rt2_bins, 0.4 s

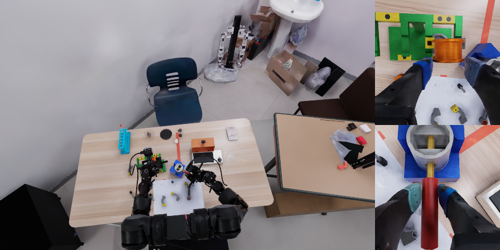R 309 -42 58, 42 58 -69, 81 -59 0, 18. L 357 131 175, 51 -4 -86, 11 -99 11, 35. Camera -42 -37 1251, 50 -3 -87, -11 -99 -2

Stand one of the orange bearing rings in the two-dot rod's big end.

0 127 128 128 128 128 128 255 130 128 116 128 129 128 255
